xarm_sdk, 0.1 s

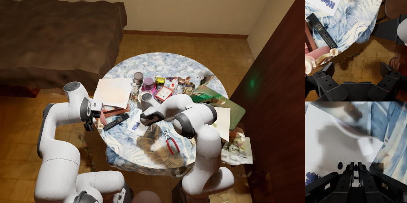R 513 27 24, 0 -1 -100, -2 -100 1, 8. L 324 343 357, -4 0 -100, -100 -1 4, 85. Camera -126 4 1250, 56 -1 -83, -2 -100 0
right.set_servo_cartesian([513.2, 27.0, 23.9, 179.3, -0.2, -0.9])
right.set_gripper_position(77)
left.set_servo_cartesian([324.5, 343.3, 356.7, 177.6, 0.2, -89.4])
left.set_gripper_position(849)

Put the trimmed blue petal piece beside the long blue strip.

right.set_servo_cartesian([512.1, 29.9, 33.6, 179.7, 0.0, -1.1])
right.set_gripper_position(0)
